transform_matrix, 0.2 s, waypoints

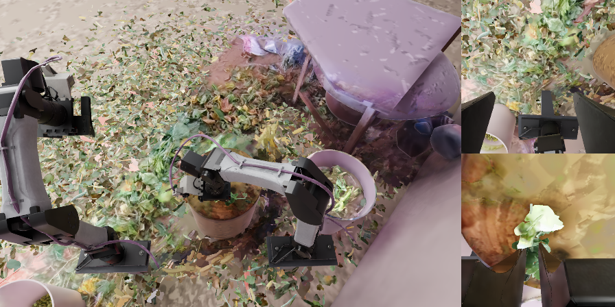R 156 -52 372, -1 6 -100, 100 0 -1, 13. L 274 360 602, 50 2 -87, 2 -100 -1, 87. Camera -162 -48 1218, 50 -3 -86, -3 -100 2
right matrix: -0.004 1.000 -0.010 0.156 0.998 0.005 0.064 -0.052 0.064 -0.009 -0.998 0.372; gripper: 0.013
left matrix: 0.868 0.024 0.495 0.274 0.017 -1.000 0.017 0.360 0.496 -0.006 -0.869 0.602; gripper: 0.087

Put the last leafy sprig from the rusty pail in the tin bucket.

right matrix: -0.005 1.000 0.005 0.159 0.997 0.005 0.083 -0.048 0.083 0.005 -0.997 0.424; gripper: 0.006
left matrix: 0.868 0.023 0.496 0.274 0.017 -1.000 0.017 0.360 0.497 -0.006 -0.868 0.602
